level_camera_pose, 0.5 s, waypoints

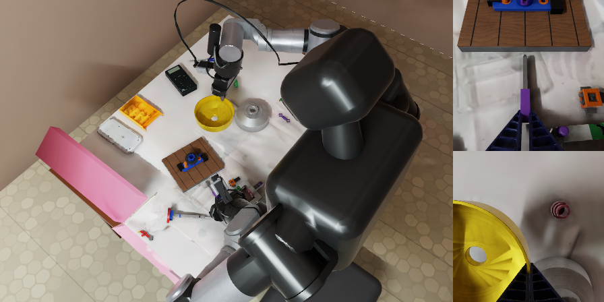R -21 1042 827, -18 98 3, 43 6 90, 3. L -35 1137 482, -41 66 63, 82 -3 57, 10. Camera 1153, -1 86 50, 100 1 0
R495761457482598503543506590003 L491784370459566563582497557010

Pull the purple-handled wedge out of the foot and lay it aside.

R495761457482598503543506590000 L491784370459566563582497557025
